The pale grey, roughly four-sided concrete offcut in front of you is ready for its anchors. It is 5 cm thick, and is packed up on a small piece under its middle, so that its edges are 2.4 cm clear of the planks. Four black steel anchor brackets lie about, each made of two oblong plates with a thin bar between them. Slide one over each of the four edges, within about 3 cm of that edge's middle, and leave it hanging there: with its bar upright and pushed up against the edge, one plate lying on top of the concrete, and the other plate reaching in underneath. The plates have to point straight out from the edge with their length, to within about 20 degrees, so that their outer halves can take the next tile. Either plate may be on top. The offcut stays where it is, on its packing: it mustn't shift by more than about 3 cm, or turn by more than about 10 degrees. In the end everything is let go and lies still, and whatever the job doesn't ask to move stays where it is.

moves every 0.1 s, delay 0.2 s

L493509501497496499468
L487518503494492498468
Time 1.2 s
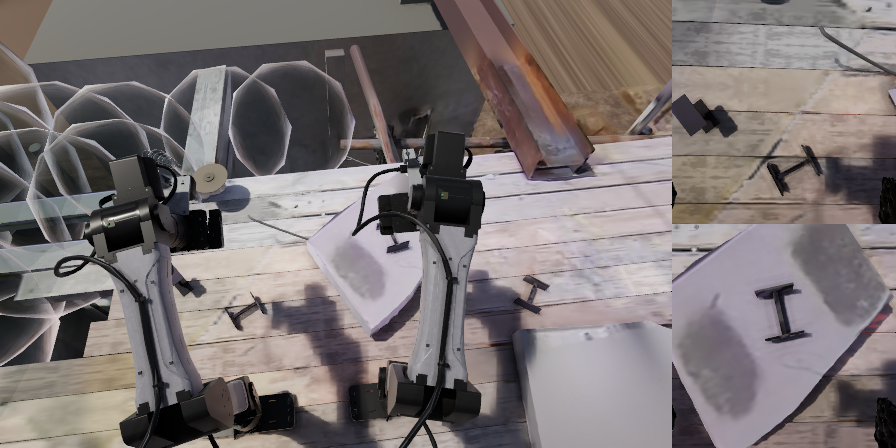C559 R533657347497588548600499508094 L432659339499588547599495510094

L479530504491487496483
L473538506489484495500
L476530506491486497500
L476528506492486497500
L474529506492484497500
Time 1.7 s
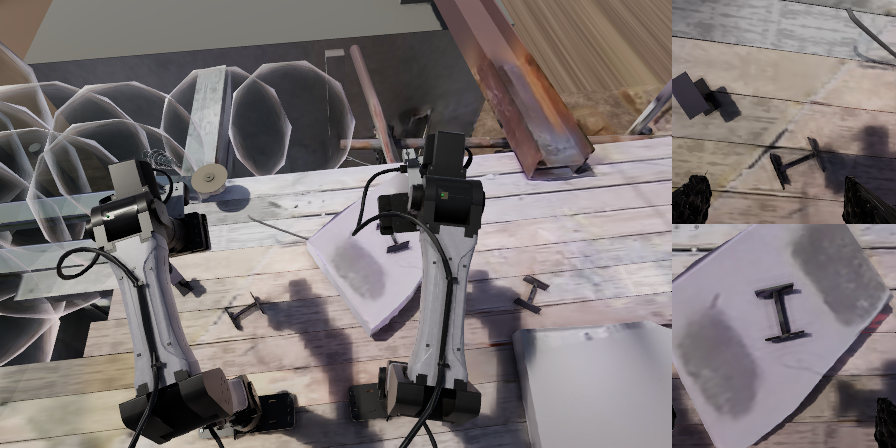C559 R533657347497588548600499508094 L426669339499593536597492523062

L477527504492486497500
L475531504491485497500
L474532504490484497500
L477527502492485498500
L476531502490484497500
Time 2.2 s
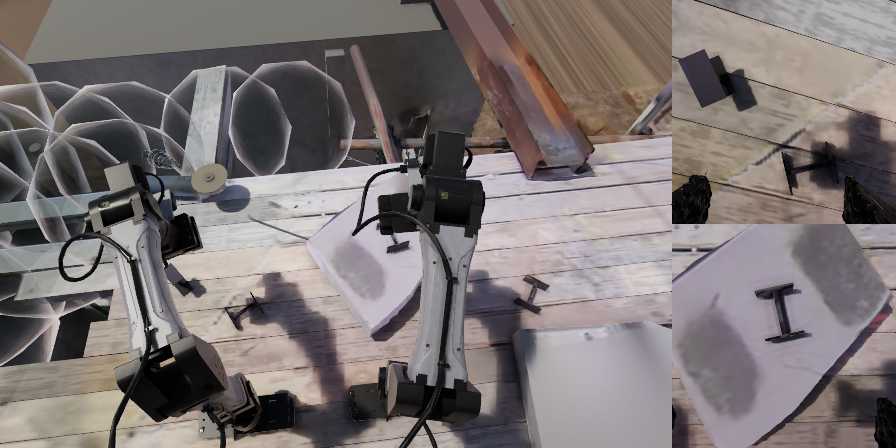C559 R533657347497588548600499508094 L419678341498596528592491538062

L475532501490484497500
L477528501491486497500
L478528500491486498500
L481524500492487498500
L481523500492487498500
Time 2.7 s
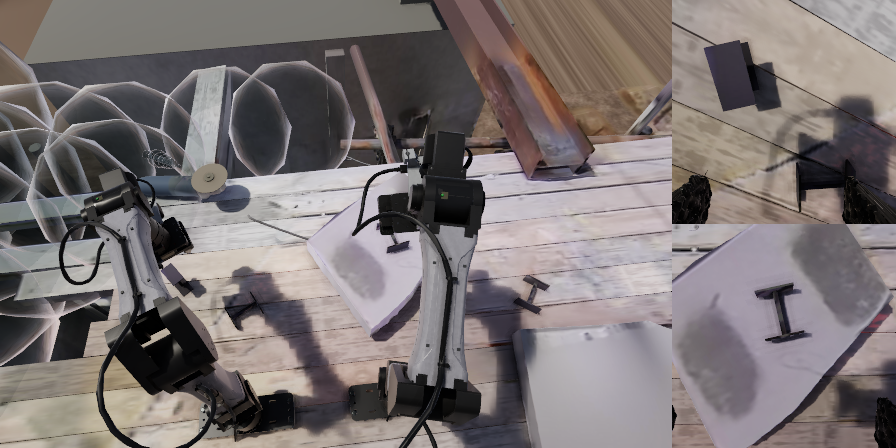C559 R533657347497588548600499508094 L410690342499599515583493555062

L482521500492488498500
L487512500495492500500
L488507500496493500500
L489504501497494501500
L488506500497494500500
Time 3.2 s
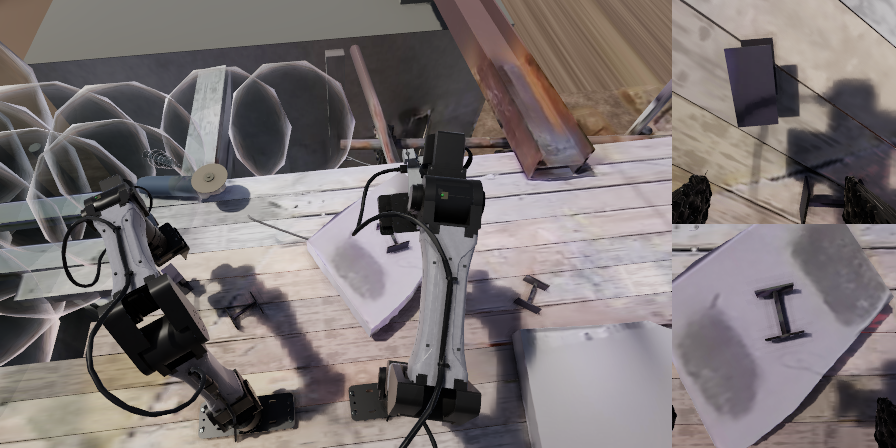C559 R533657347497588548600499508094 L405698342501600507577495564062

L489508499496494500500
L489507499496494500500
L489507500496494500500
L489506500497494500500
L491503499497495500500
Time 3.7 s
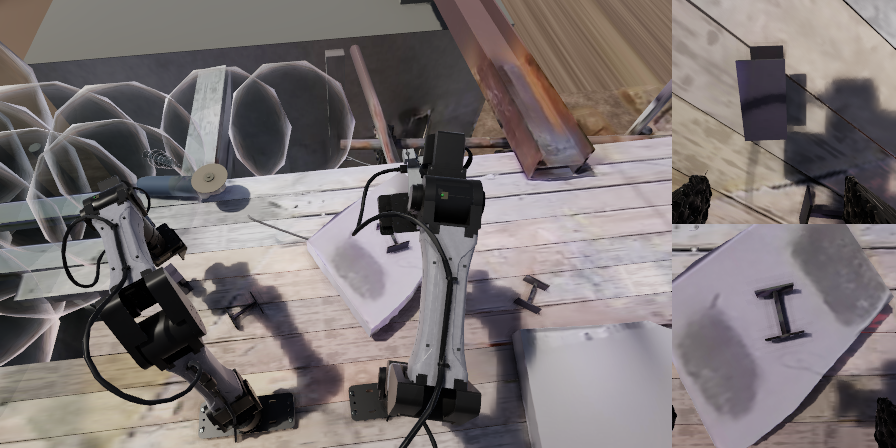C559 R533657347497588548600499508094 L403701343501600505574496567062

L493501499498497501500
L494499499498498501500
L495499498
L495499498
L495499498
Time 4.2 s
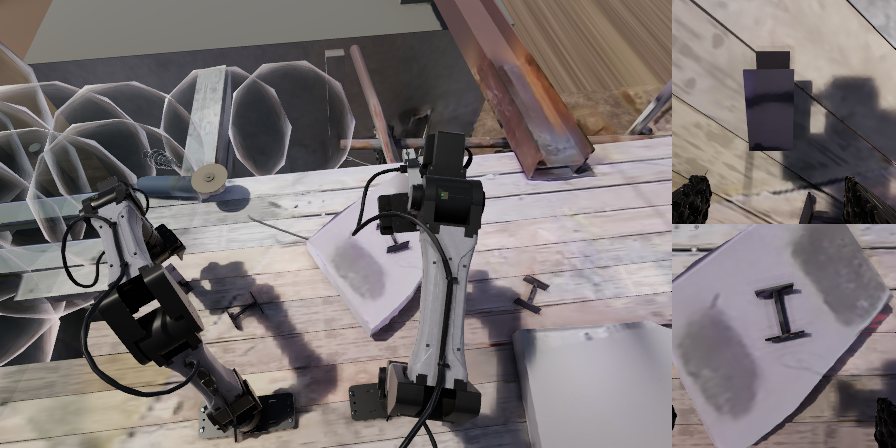C559 R533657347497588548600499508094 L402702343501600503572497569062

L497500498
L499501496
L501501496
L501500496
L502500496
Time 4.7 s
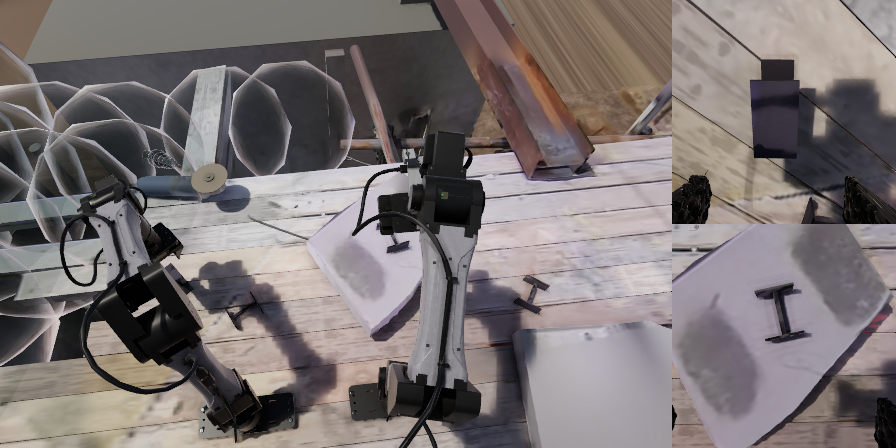C559 R533657347497588548600499508094 L400702344500600503571498570062

L502500497
L502500498
hold
hold
hold
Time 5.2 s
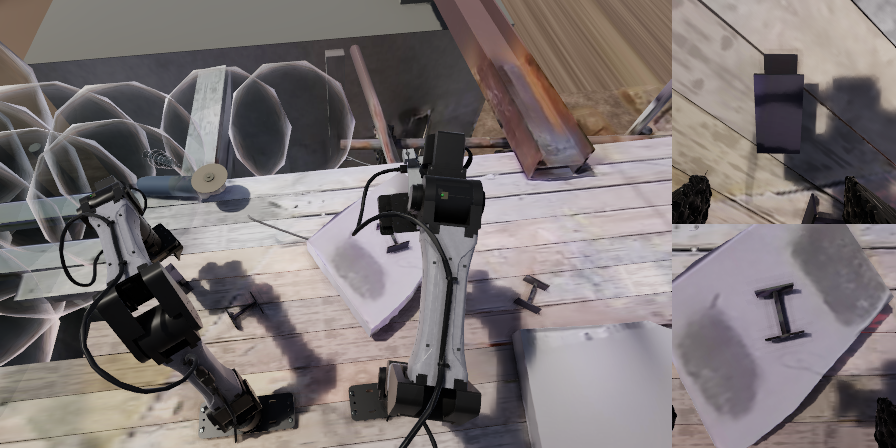C559 R533657347497588548600499508094 L400702343500600502571499571062

hold
L500511500
L501521499499500499500
L501522499
L500525500
L498525503
L497526503
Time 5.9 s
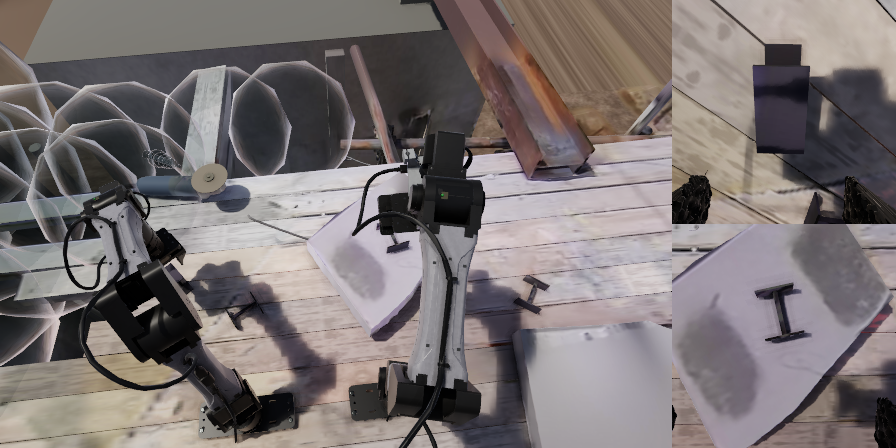C559 R533657347497588548600499508094 L401706341502600499571499571062

L497523504
L496519505
L497517505
L497516504
L498517503
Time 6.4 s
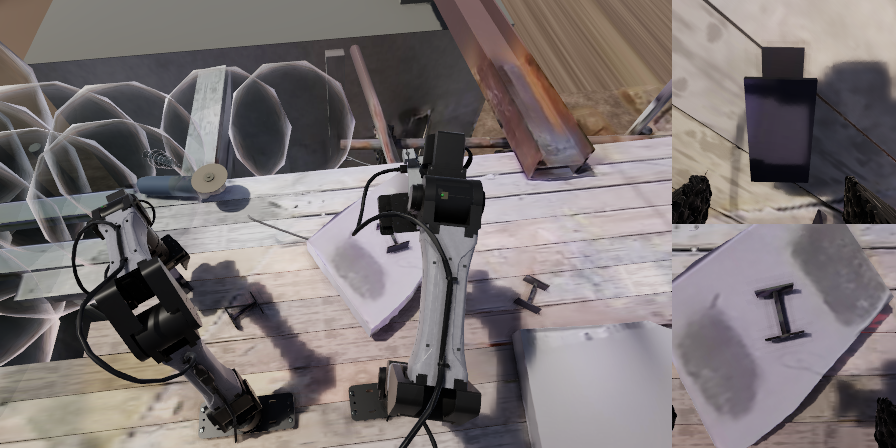C559 R533657347497588548600499508094 L402712341502600499571499571062

L498517502
L498517502
L498514502
L498511502
L498509502
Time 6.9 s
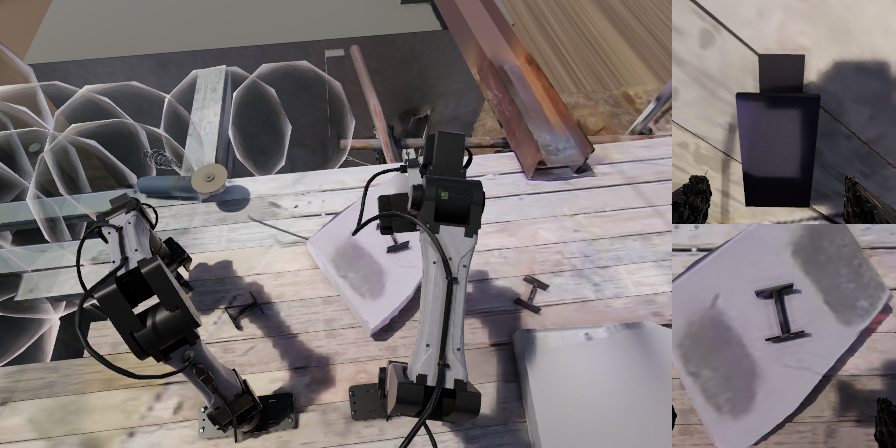C559 R533657347497588548600499508094 L401715342502600499571499571062

L499508501
L499508500
L499506500
L498503501
L499501502
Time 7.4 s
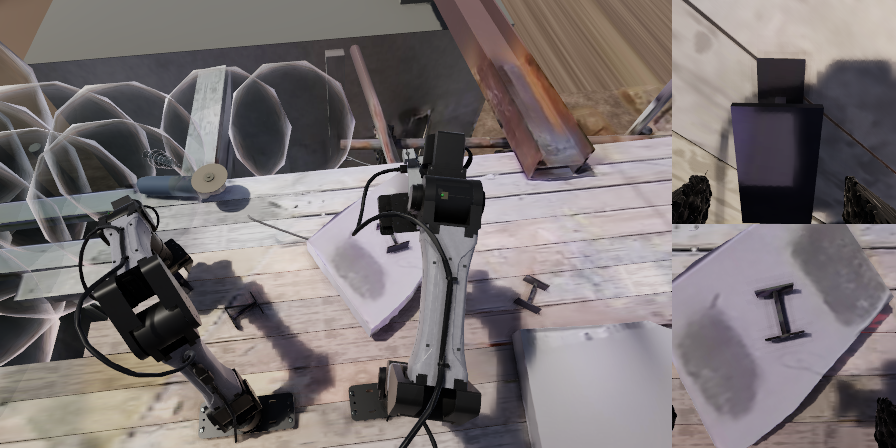C559 R533657347497588548600499508094 L401717342502600500571499571062

hold
hold
hold
hold
L501500499499500500460
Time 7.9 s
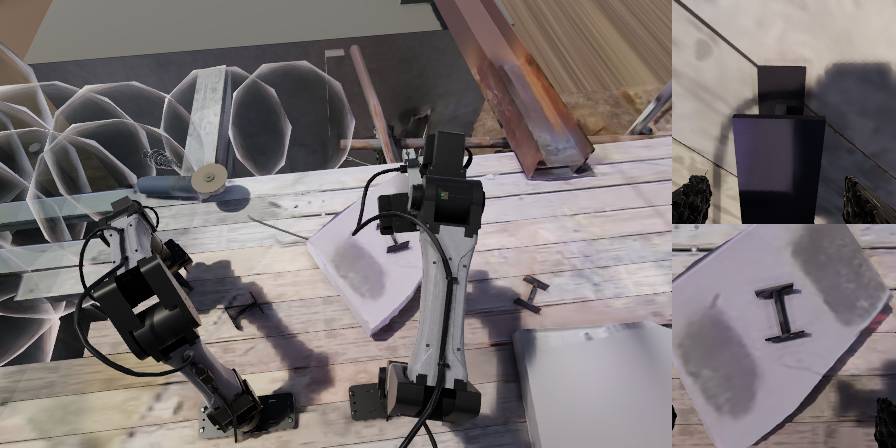C559 R533657347497588548600499508094 L401718342501600501571498571062

L501500499499500500460
L501500499499500500460
L501500499499500500471
L501500499499500500471
L501500499499500500471
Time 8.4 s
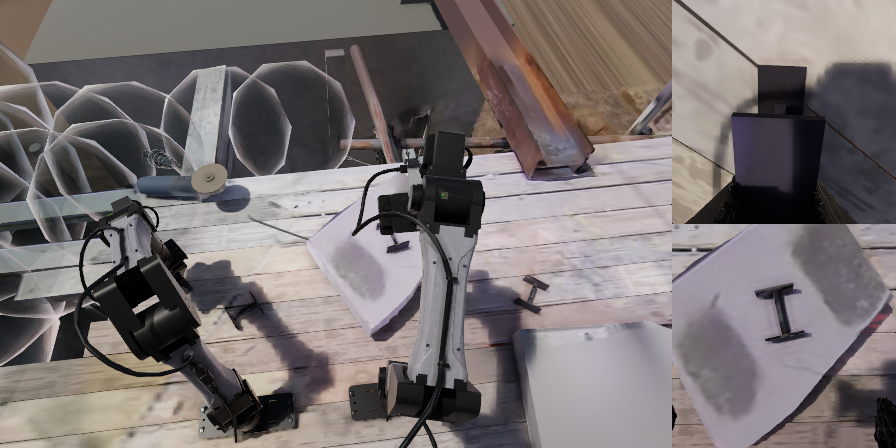C559 R533657347497588548600499508094 L401718342501600501571499571030

R502510507504499503490 L498492504502500501490
R505521513508497505490 L495484509504500502490
R506531517513495507494 L499476509504503503490
R507529521519493508500 L504468508505506503490
R503517523522492507500 L507468505504507502490
R502515522525490505500 L517468499503512502490
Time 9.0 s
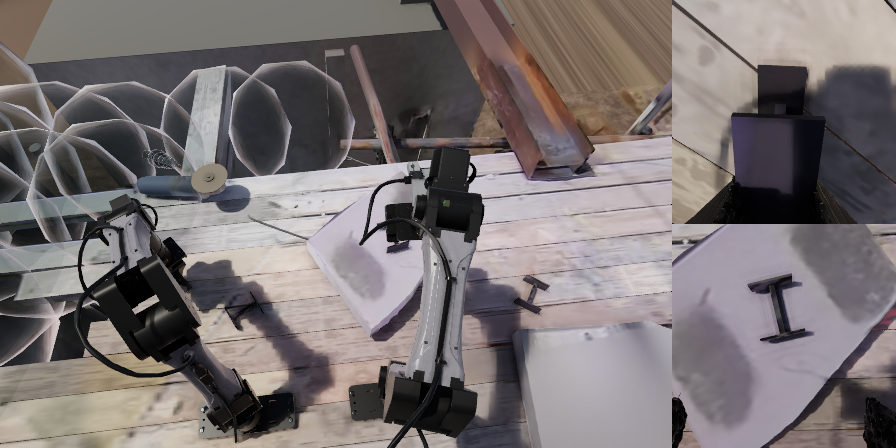C559 R536670349492587549600505508083 L400716343500600502571499571030

R502516521527489504500 L525465497504518502490
R502515516525490503500 L526465497505519502490
R502514513526489501500 L529468493504521502490
R501514510528488500500 L532475488502522501490
R499513506526489499500 L531480487501520500490
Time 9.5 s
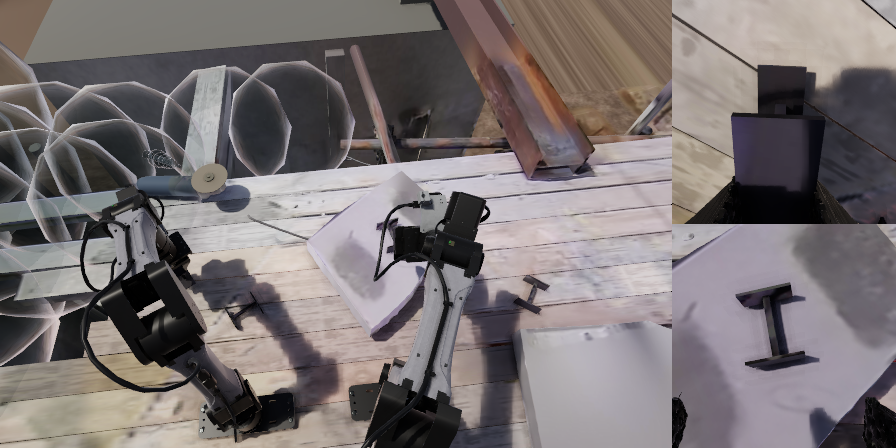C559 R539685352483575564598510514083 L406709344499600504580499559030

R497513503526489498500 L531480487502521500490
R495511501528488496500 L531479488502522500490
R495510498526489495500 L529480489502521500490
R492509496525489494500 L533480488502523500490
R491506495525489493500 L536482486502525500490
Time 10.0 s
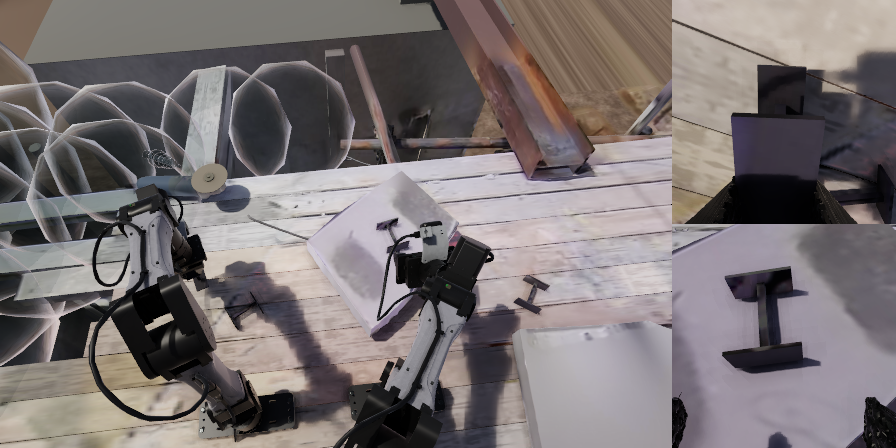C559 R540699349478562576597509521083 L416707340500600502591499541030

R492499498520490494500 L540483484502528500490
R494490502515492495500 L541483484502529499490
R496482507512493496500 L540485485502530499490
R496486504509495497500 L539486485502529499490
R496490502507496499500 L539488485502530499490
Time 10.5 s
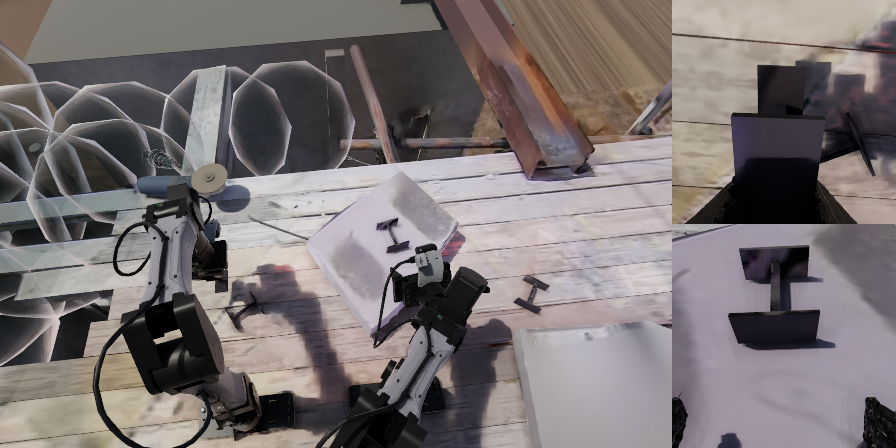C559 R539705346475549584596502528083 L429704337500600501599499512030

R496492501505496499500 L539489484502529499490
R497494500504497500500 L539490484502529499490
R497496500502498500500 L538491484502529498490
R498498500 L538491484502529498490
L538492484501529498490
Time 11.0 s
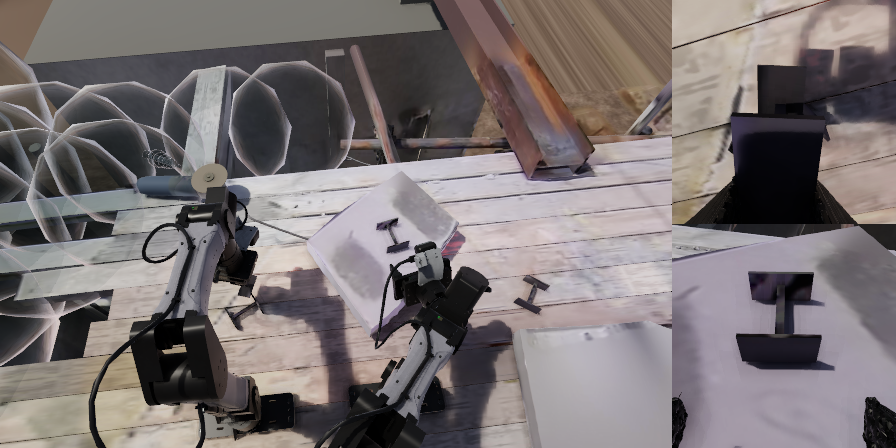C559 R538702347472543586595498531083 L446704333501600500596499474030

L539492484501529498490
L539493483501528498490
L539494482501528498490
L539495481502528498490
L539496481502527497490
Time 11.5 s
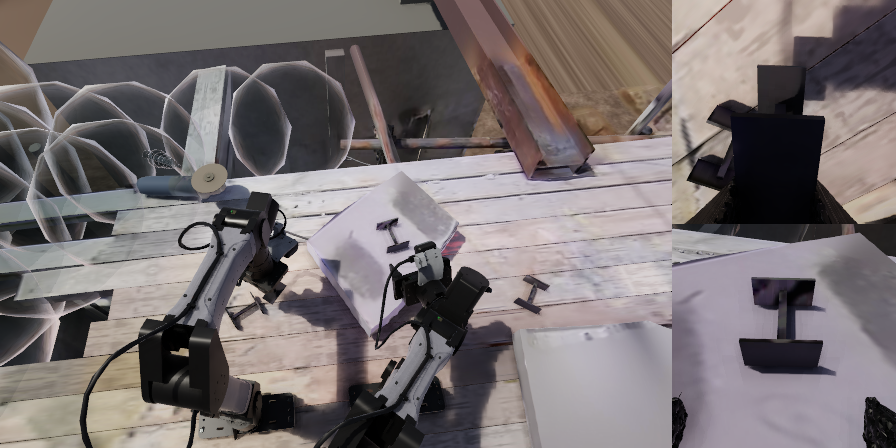C559 R538702347472543586595498532083 L461705330500600498581499442030

L538498482502527497490
L532506489503521496490
L525512495503516496490
L518513500504510496490
L518511506504507496490
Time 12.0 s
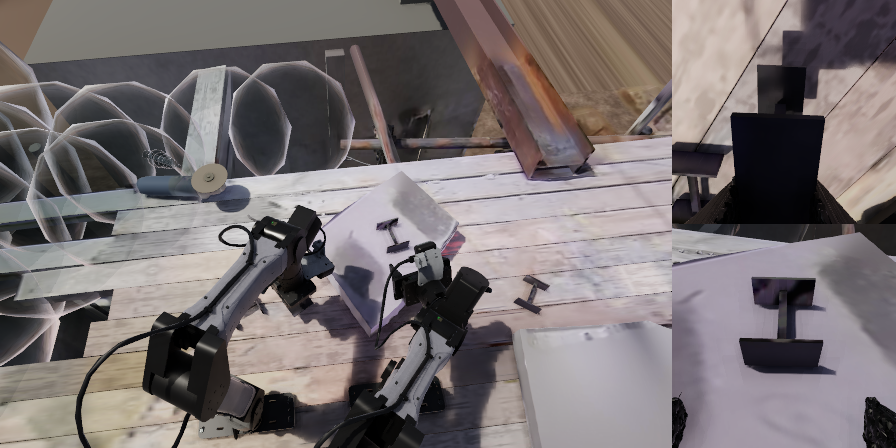C559 R538702347472543586595498532083 L472708324499600496562497422030

L519509509504505496490
L518508509503504496490
L516507508503503496490
L513503506503502496490
L513501505502502496490
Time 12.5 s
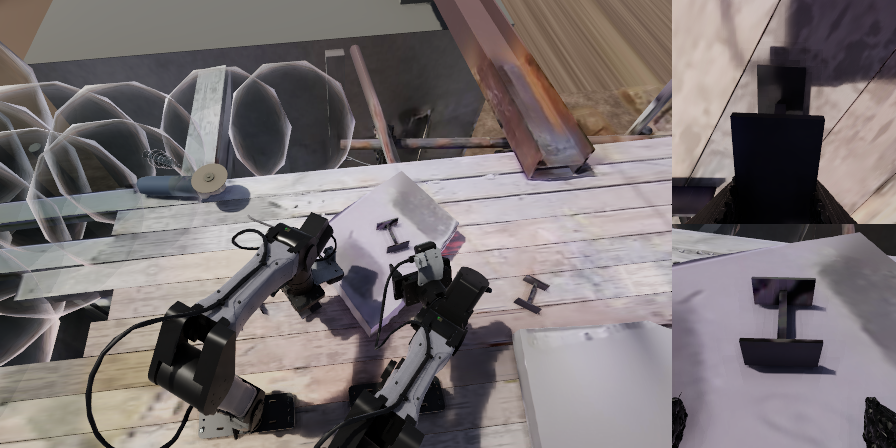C559 R538702347472543586595498532083 L477713325499600497557498418030

L514499505502502497490
L515498506502501497490
L516496507503501496490
L515493509504500496490
L514491509504500495490
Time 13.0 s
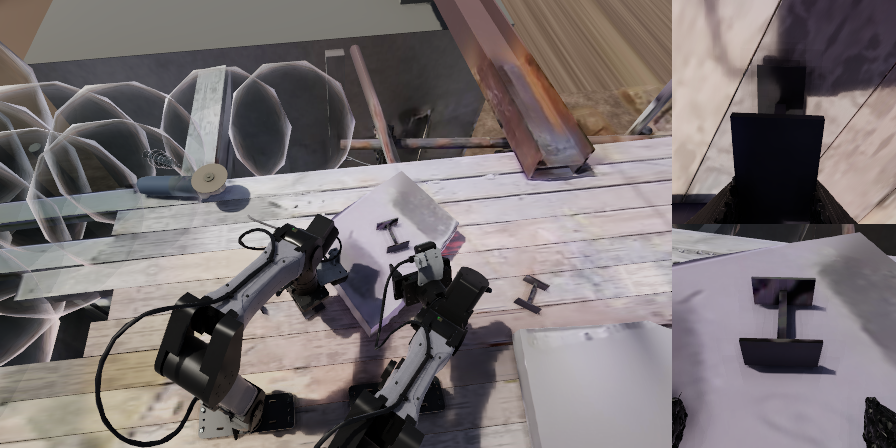C559 R538702347472543586595498532083 L479716325498600495556497417030

L513491509504500495490
L512491509504500495490
L512490509504501495490
L512490508504501495490
L510492507504501496490
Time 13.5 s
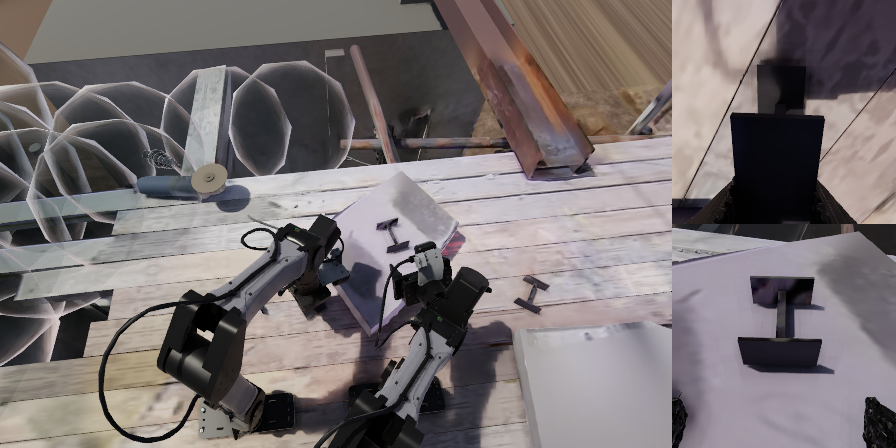C559 R538702347473543586595498531083 L479716326499600496556497417030

L507495503502500497490
L504497501
L502497500
L502497500
L502498499
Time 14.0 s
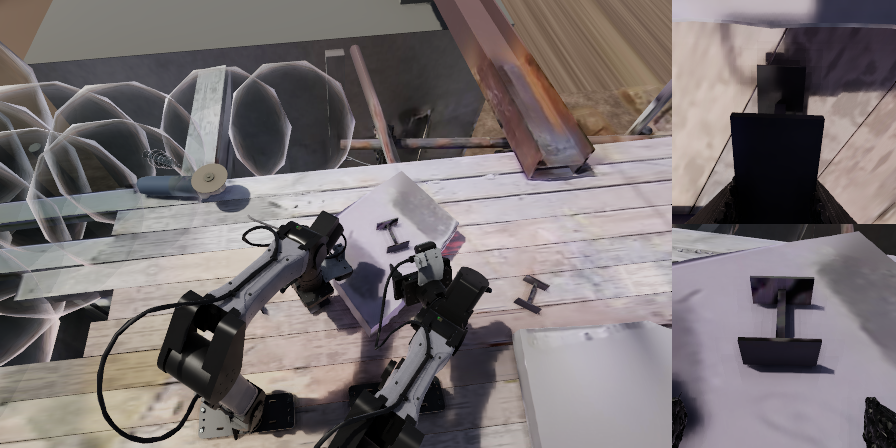C559 R538702347473543586595498531083 L481715328501600499556499417030

L501498499
L501498500
hold
hold
hold
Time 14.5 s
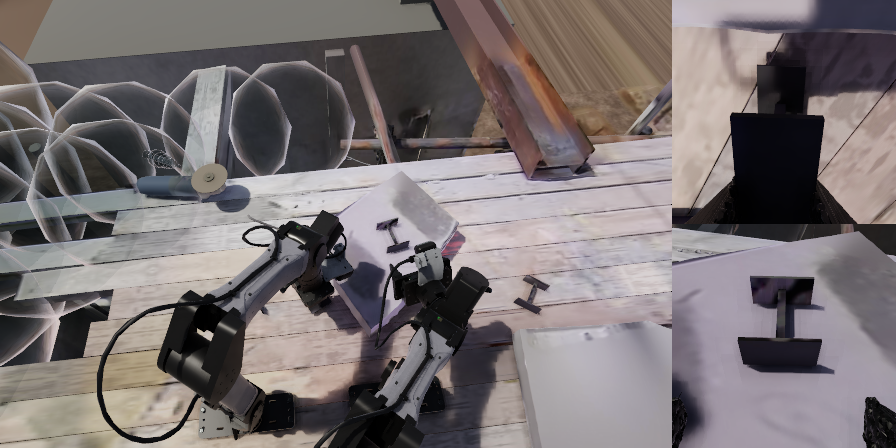C559 R538702347473543586595498531083 L482714328502600499556498417030

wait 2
L503498501
L506498503501500500490
L508498504
L509501503
L508503503500500501490
L506506502
L506508502
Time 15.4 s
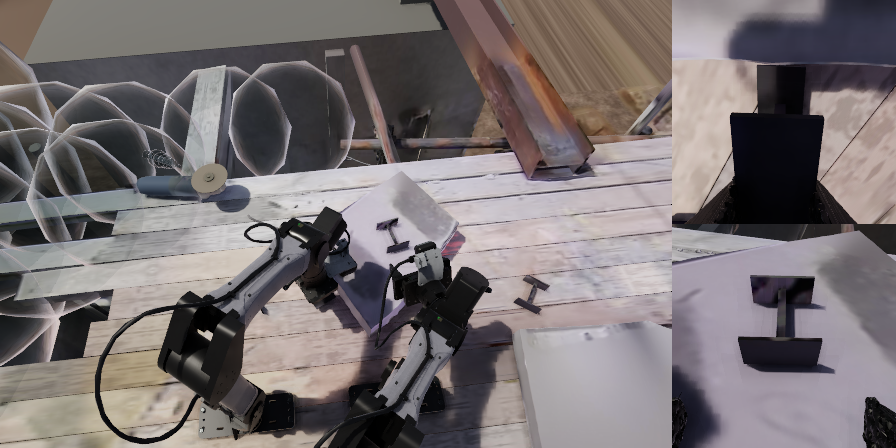C559 R538702347472543586595498531083 L484712330504600502556499417030

L507509503498499503490
L506510503497500503490
L505510502497500503490
L504510502
L504510502
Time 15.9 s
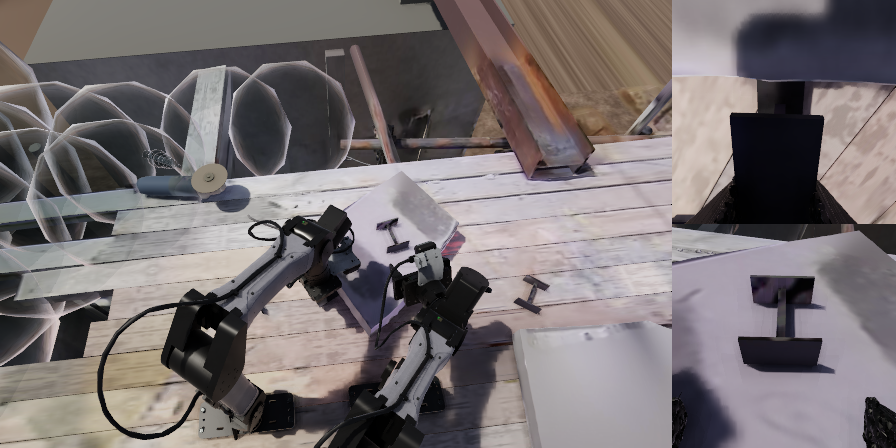C559 R538702347472543586595498531083 L486711331503600501557499418030

L504510502
L504510501
L503508501
L502504502
hold
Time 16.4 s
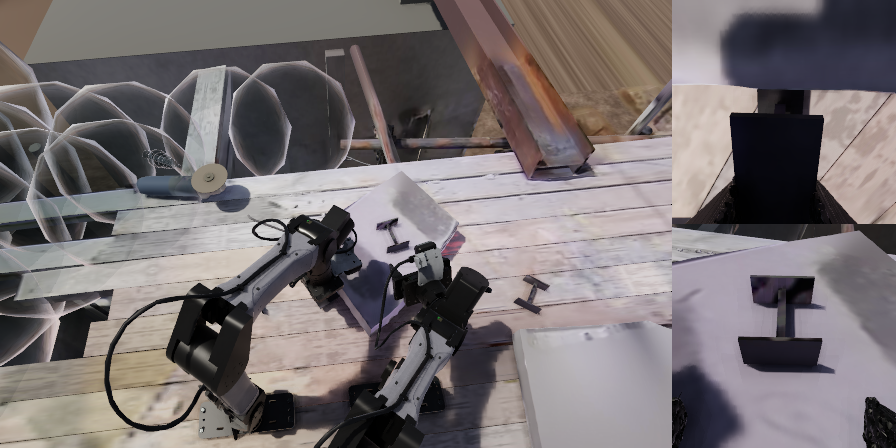C559 R538702347472543586595498531083 L487713331502600500557499418030

L497501499
L497501499
L497501499
L497501499
L497501499
L497501499
L498500499
L498500498
L498500498
L502501501
L506501503
L509501505
L510500506
L510500504
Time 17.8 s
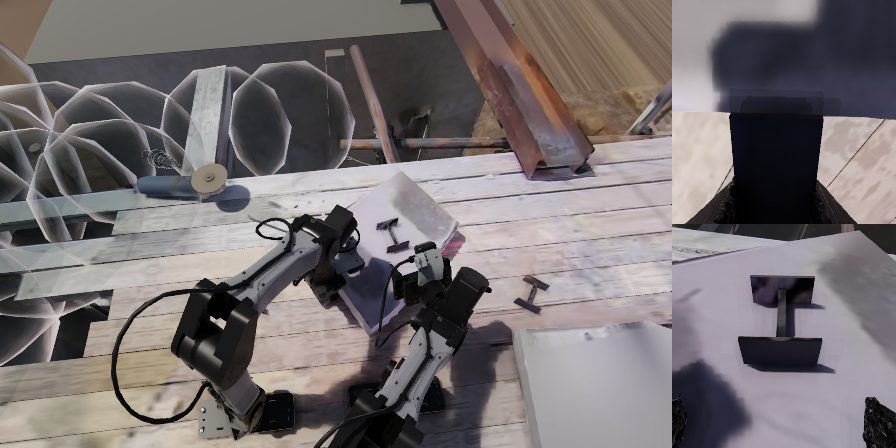C559 R538702347472543586595498531083 L488714333502600500557499418030

L509500503
L508501502
L509501503
L509501503
L507500503
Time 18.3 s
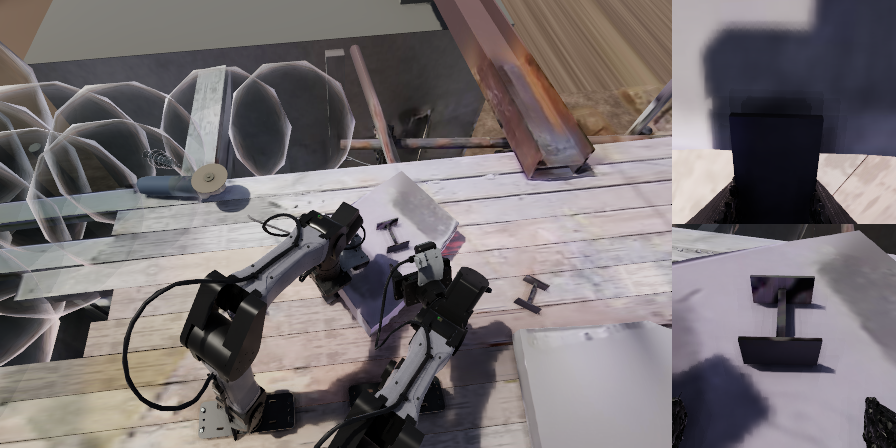C559 R538702347472543586595498531083 L491715334502600500557499418030

L506499502
L506498502
L506498502
L506498502
L506498502
L506498502
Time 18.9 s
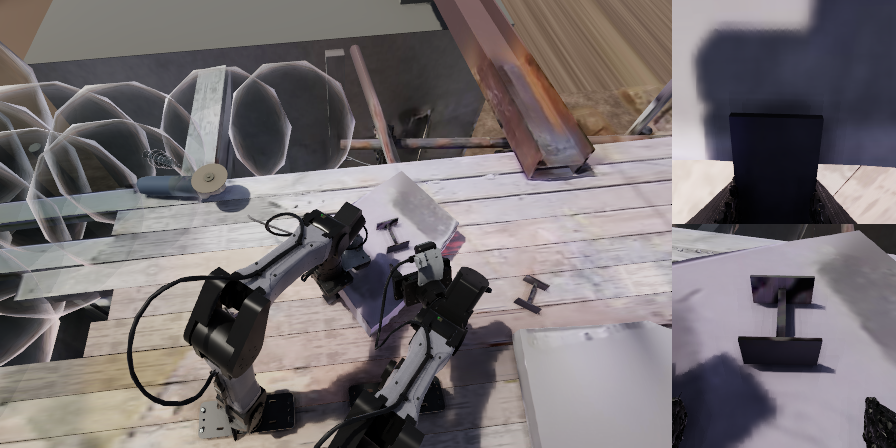C559 R538702347472543586595498531083 L491716335501600499557499418030

L505499503
L505499502
L504499502
L504499502
L504499502
L504499502
L504499502
L504499502
L504499502
L504499501
L504499501
L504499502
L503499501501501498525
L503499502501500498525
L503499501501500498522
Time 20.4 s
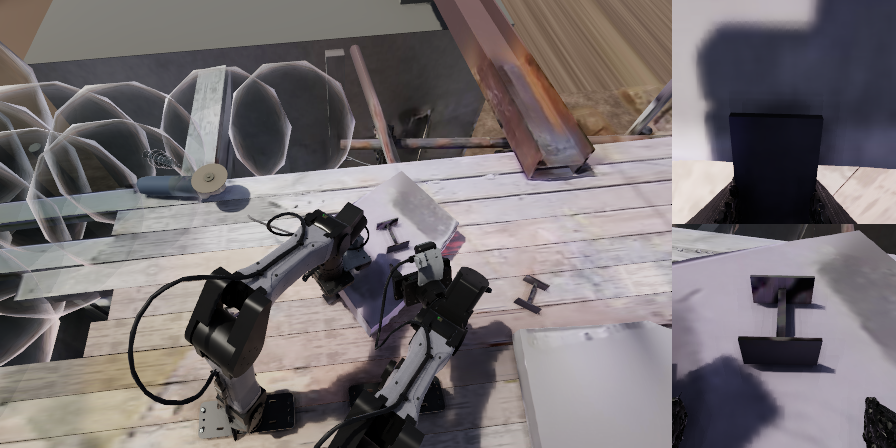C559 R538702347472543586595498531083 L492716335500600499557499418031

L496502497
L496502497
L496502497
L496502497
L496502497
L496502497
L496502497
L496501497
L496501497
L496501498
L496500499
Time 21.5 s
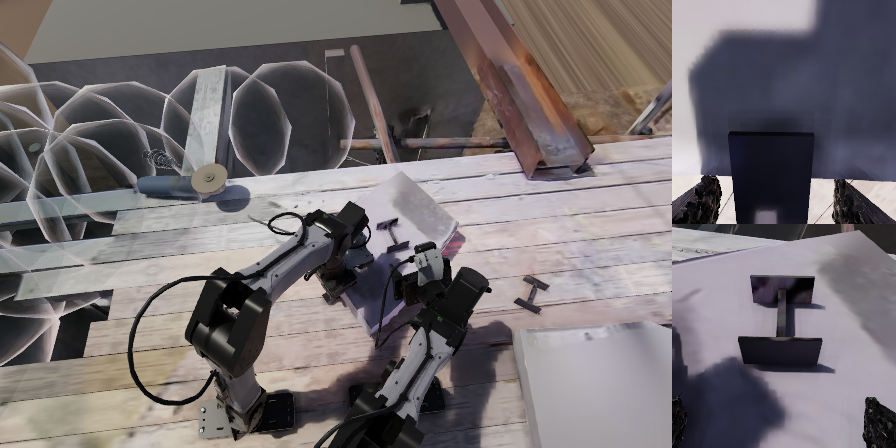C559 R538702347472543586595498531083 L494716335503600500556499417053

L496500500
L496499500
L496499500
L496499500
L496499499
L497499499
L497499499
L497499500
L497499501
L498499500
L498499500
hold
L498499500
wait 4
R499504509 L497493499499500502500
R497509518 L496485498498500503500
R496510525502501499500 L496477498
R499508526503503498500 L498472499
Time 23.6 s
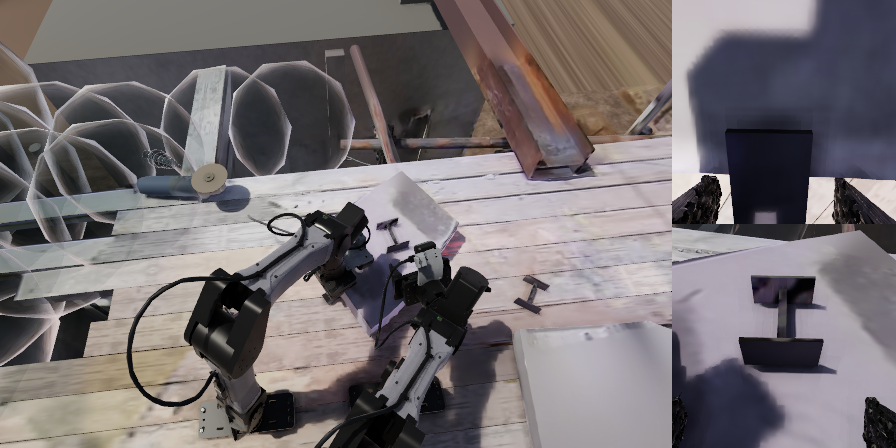C559 R536704348471544585594500533083 L493715335502600500557499418053

R504500525505505496500 L497475498
R506493524507505495500 L497478496
R507492519507504496500 L497484496
R506493516506504496500 L497486496
R505494514505503497500 L498487497
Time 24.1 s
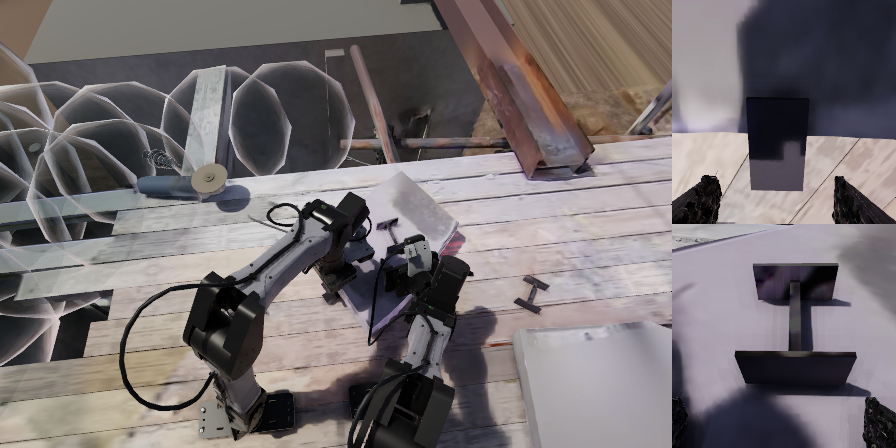C559 R534710355470546584595502532083 L493707335502600500557499418053

R503495513505502497500 L499486498
R503497513504502497500 L499486499
R502496513505502497500 L499486499
R502495512504502497500 L499487499
R503493510505502497500 L499490499
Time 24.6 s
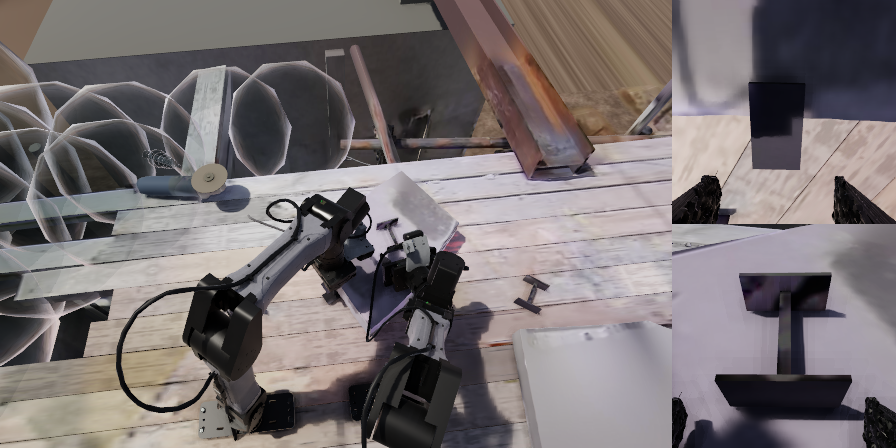C559 R533711358472545584595501531083 L493704335501600499557499418053

R504492508504502497500 L499493499
R504492506504501497500 L499495499
R503493506504501498500 L500495500
R503493506504501498500 L500495500
R503493505504501498500 L500496500
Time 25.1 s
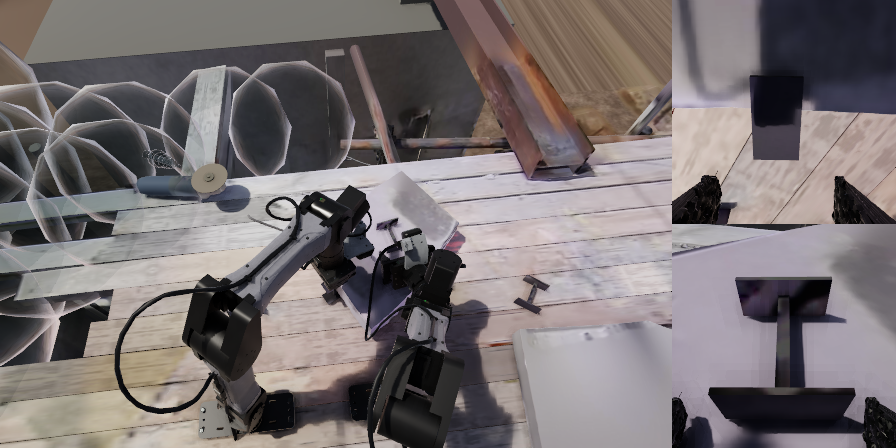C559 R533711359472545585595501531083 L492702335501600499557499418053

R502494504503501498500 L500498499
R502495503
R501497502
R501498501
hold
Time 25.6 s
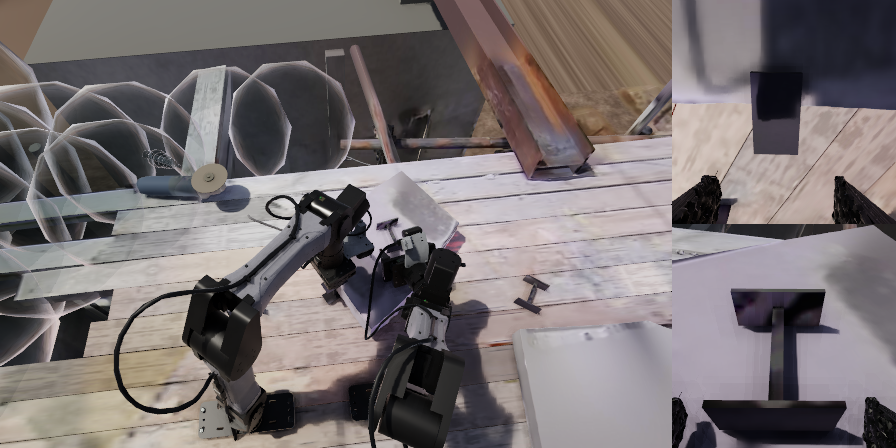C559 R534710361474543586595498530083 L492701334500600499557499418053

hold
hold
R500499500500499500460
R500499500500499500460
R500499500500499500460
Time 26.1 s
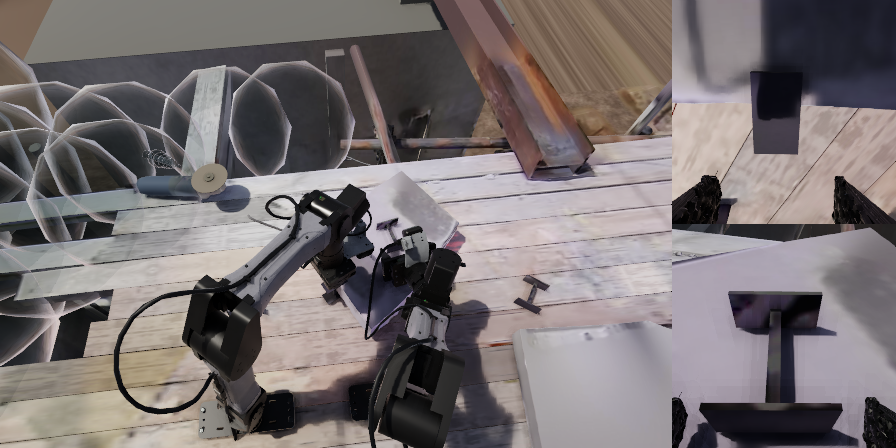C559 R534709361474543587596498530073 L492701334500600499557499418053

R500499500500500500460
R500499500500499500460
R500499500500499500460
R501490503503500498490 L489505502499499504531
R501479506506499497490 L477510502497499508531
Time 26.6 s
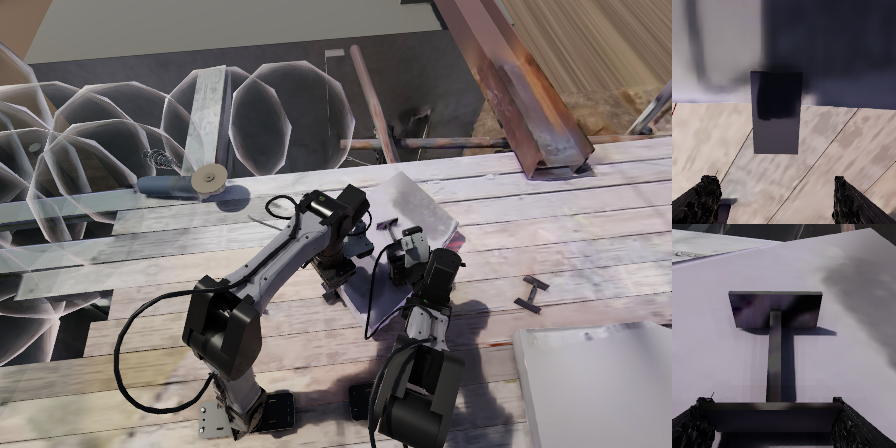C559 R534709361474543587596498530055 L492701334500600499557499418053

R503470508507500497490 L464515502495499512516
R505460509509500496490 L453521502492498516500
R505461509508500496490 L453524499491500517500
R507468506502502499490 L452528495488502519500
R509476503495504502490 L451532494485503520500
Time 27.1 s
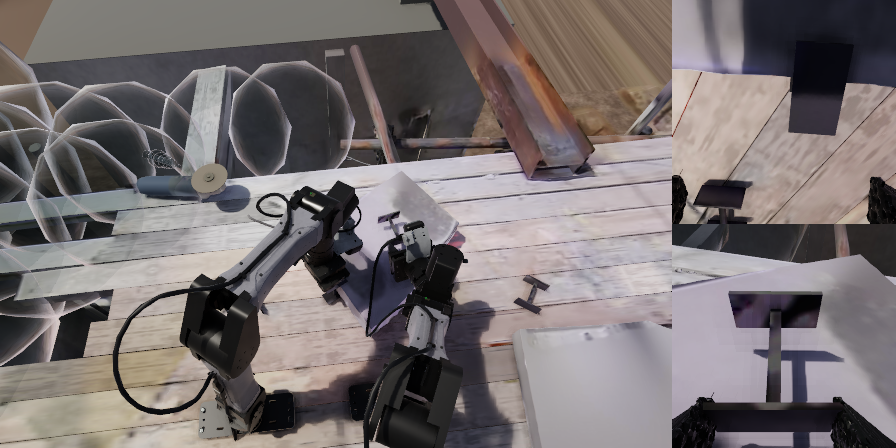C559 R535703363475539589595494529055 L484701337494600498561503421084

R510480501493506503490 L452532494484503519500
R514484498489508504490 L449532494483503519500
R516489494486510506490 L449530493482504519500
R516492493485511507490 L452528492482504517500
R516492489483513508490 L453528490481505516500
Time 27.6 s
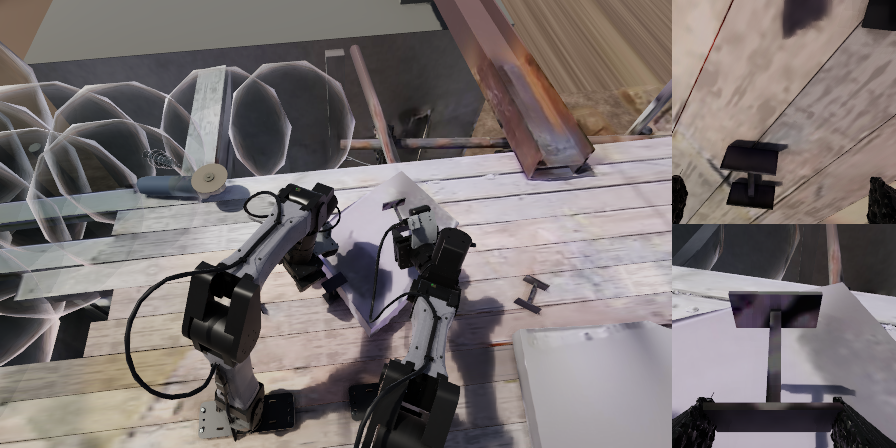C559 R537693365477542588596497527055 L469707338478597489562506422084

R516494485480514509490 L454527488480505515500
R517494481478515509490 L465522487482505512500
R517496477476516509490 L477517486485505509500
R515503473474516510490 L486513485487505507500
R513508469472516511490 L489511484488504505500
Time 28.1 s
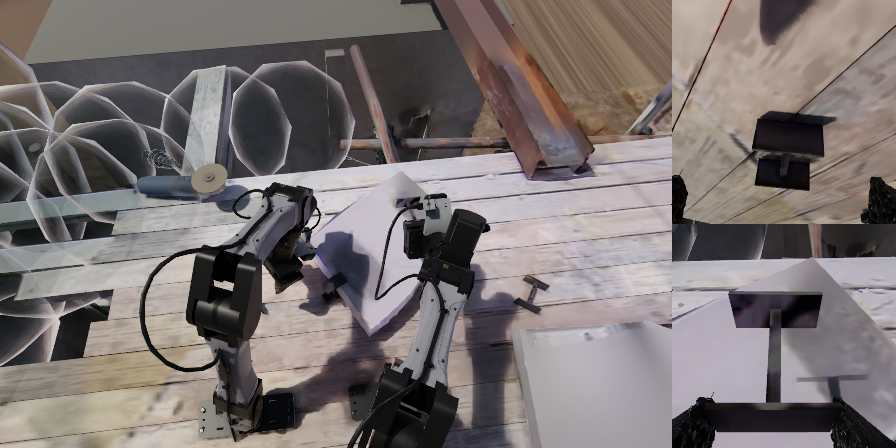C559 R543687362485557581599507513055 L455713339466592479562505422084

R512510467472516511490 L490511484488504505500
R511509465472516510490 L490512484488504505500
R510509465473516509490 L492510486490503504500
R510509464473515509490 L494506491493502503500
R510510464473515508490 L497501496497501501500
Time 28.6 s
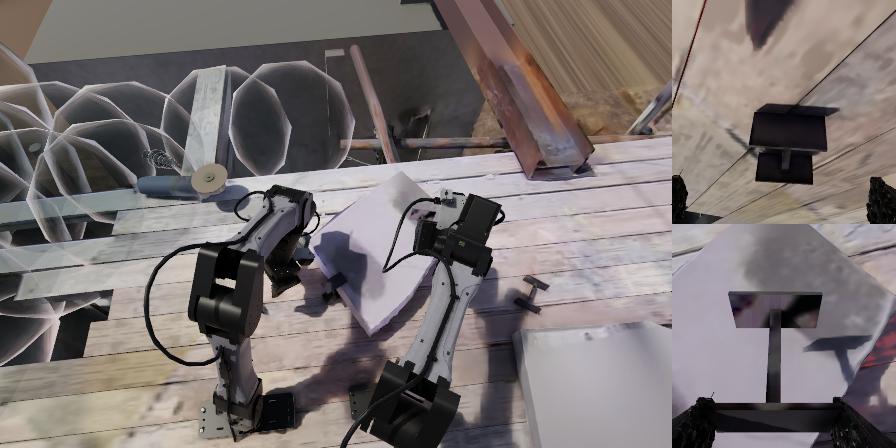C559 R548686354491576564598517493055 L454715337462589474559502420084

R510511464472515508490
R510512464472515508490
R510513464472515508490
R511515465471514507490
R510515466471513507490
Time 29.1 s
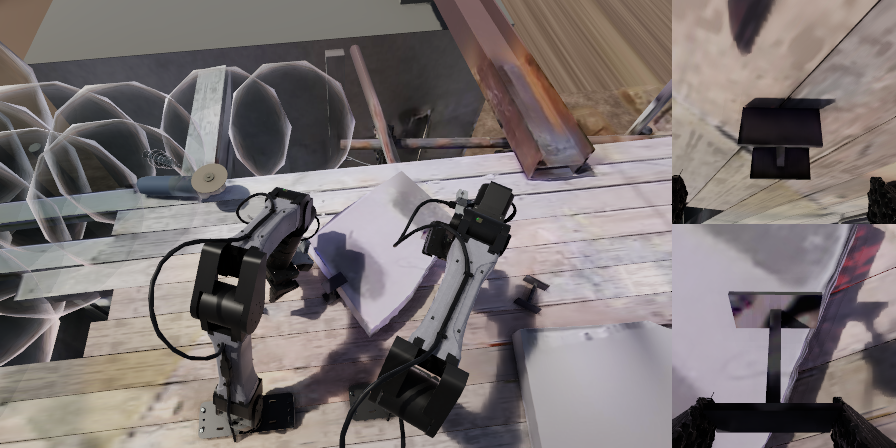C559 R553687345494591541594519472055 L453716335460587471558499418084

R511517467471513506490
R512519467470513506490
R513522467470512506490
R514524469469511506490
R512528470469510507490
